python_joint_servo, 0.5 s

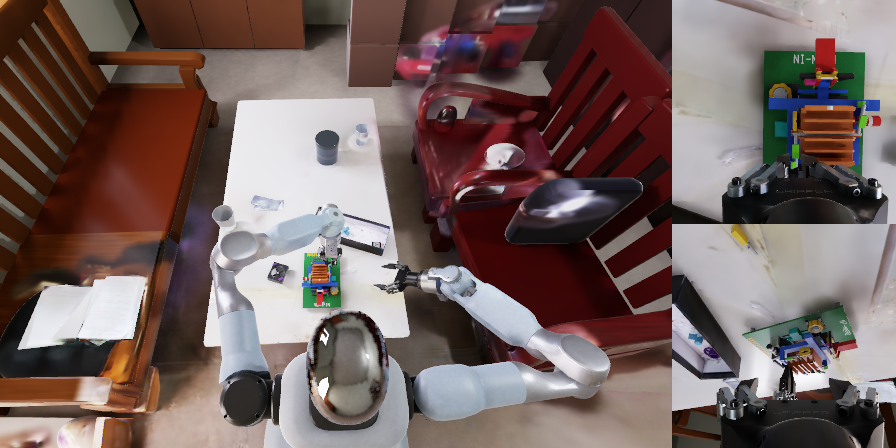R joints 33 6 -84 116 -118 11 28, 424 -161 211, 37 71 -60, -89 45 -1, 78. L joints 144 77 -94 -71 -1 -33 66, 515 16 114, -6 0 -100, 0 100 0, 14. Camera -90 32 1383, 53 -3 -85, -3 -100 2
right.servo_j([0.569, 0.112, -1.472, 2.023, -2.057, 0.201, 0.485])
right.gripper.move(0.078)
left.servo_j([2.512, 1.339, -1.648, -1.241, -0.023, -0.582, 1.151])
left.gripper.move(0.014)

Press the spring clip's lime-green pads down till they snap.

right.gripper.move(0.079)
left.servo_j([2.500, 1.309, -1.654, -1.232, -0.139, -0.522, 1.214])
left.gripper.move(0.000)
